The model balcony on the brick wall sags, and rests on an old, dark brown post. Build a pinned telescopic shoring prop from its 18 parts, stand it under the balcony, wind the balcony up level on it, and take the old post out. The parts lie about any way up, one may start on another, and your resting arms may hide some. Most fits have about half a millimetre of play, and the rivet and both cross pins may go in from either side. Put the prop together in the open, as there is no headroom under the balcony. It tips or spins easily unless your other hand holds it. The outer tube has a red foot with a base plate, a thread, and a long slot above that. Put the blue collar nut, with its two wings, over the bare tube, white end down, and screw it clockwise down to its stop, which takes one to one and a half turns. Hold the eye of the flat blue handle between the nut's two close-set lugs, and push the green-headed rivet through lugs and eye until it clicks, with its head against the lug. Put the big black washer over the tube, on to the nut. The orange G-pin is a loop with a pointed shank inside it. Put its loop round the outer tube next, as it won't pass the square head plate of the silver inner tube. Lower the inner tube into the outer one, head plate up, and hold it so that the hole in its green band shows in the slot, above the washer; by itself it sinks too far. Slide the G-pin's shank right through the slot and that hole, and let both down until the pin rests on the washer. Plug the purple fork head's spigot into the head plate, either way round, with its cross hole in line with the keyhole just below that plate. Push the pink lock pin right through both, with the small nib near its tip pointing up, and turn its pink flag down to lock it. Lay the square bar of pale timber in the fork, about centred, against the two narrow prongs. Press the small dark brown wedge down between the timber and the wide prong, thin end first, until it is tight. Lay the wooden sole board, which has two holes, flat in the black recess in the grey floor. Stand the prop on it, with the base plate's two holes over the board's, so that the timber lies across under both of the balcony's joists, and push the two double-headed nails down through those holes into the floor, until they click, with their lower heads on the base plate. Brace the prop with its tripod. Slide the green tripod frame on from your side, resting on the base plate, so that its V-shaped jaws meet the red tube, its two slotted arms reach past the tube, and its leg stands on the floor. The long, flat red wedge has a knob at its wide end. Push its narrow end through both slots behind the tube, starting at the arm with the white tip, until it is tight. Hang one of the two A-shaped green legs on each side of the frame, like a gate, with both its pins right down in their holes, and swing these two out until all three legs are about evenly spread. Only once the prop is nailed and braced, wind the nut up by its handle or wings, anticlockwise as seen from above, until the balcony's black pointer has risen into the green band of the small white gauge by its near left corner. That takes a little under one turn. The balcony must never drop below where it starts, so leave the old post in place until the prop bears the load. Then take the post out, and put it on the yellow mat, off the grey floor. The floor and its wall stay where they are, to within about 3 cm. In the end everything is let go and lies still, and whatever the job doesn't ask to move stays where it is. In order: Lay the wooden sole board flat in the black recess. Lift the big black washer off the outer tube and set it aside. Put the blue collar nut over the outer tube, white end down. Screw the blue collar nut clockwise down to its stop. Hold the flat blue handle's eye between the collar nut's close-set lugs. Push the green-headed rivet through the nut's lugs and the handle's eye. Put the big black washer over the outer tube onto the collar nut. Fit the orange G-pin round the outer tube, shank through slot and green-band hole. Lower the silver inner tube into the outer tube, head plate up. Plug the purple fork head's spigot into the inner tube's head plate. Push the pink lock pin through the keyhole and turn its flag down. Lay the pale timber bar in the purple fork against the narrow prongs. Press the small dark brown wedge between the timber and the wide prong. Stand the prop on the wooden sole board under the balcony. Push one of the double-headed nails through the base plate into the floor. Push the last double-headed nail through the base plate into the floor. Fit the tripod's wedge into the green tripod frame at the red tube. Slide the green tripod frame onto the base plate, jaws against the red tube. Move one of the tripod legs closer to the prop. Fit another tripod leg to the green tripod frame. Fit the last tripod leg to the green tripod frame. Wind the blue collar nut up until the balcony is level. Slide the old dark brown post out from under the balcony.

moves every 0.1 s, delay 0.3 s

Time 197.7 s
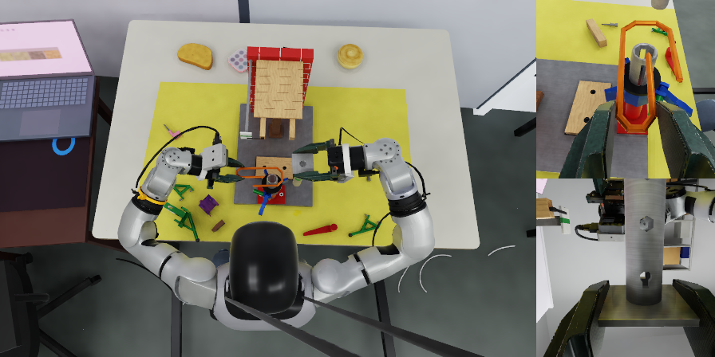C573 R516674313403525498502500400044e575677275 L489708321588548502504496400028e429699282

hold
L500506499501501502490
L500512498502502503490
L500511499501502503490
L500511499
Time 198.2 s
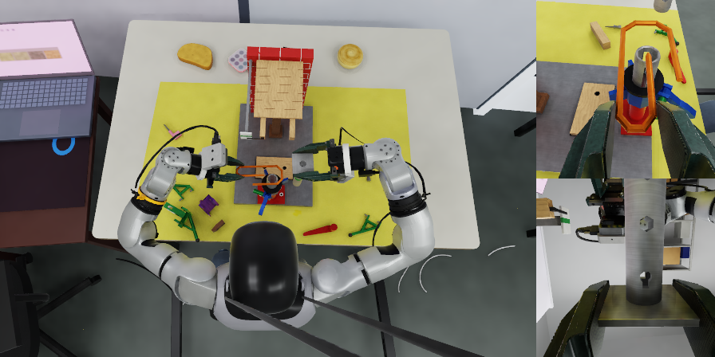C573 R516674313403525498502500400044e575677275 L488707321588547503505498400028e429699282

L501510499
L500511499
L501508499
L501507500
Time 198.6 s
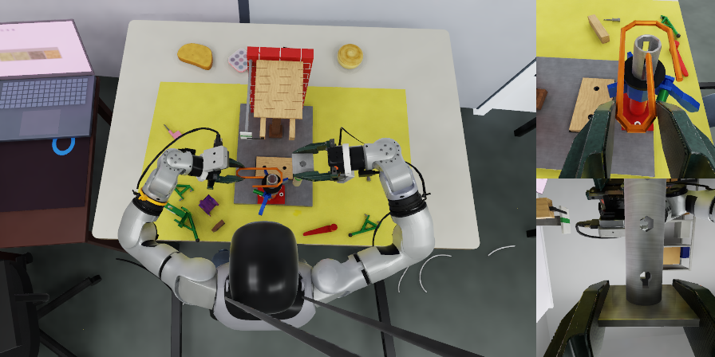C573 R516674313403525498502500400044e575677275 L488711321587549503503500400028e429700281

L501508500
L501510499
L500509500
L500506500
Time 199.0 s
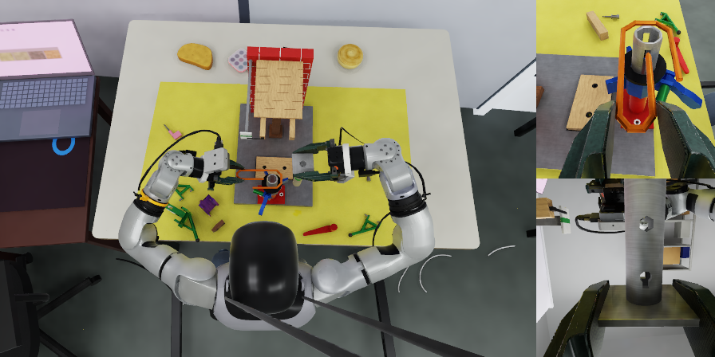C573 R516674313403525498502500400044e575677275 L488713321587549502503500400028e429701281

L501503500
L500502500
L500502500
hold
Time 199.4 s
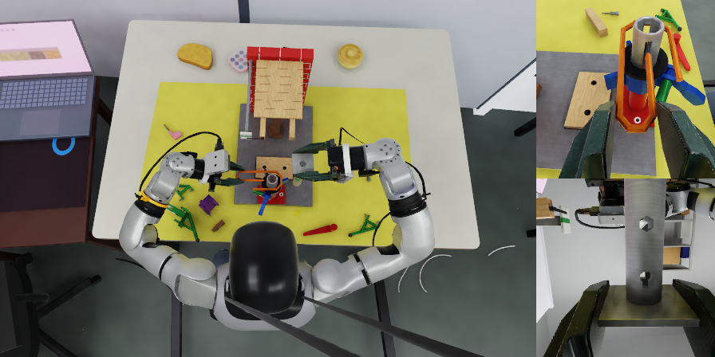C573 R516674313403525498502500400044e575677275 L488715321587550502503500400028e429702280

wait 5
R489502504
R479503506500501500490
R475505507
R484504504
R487504504
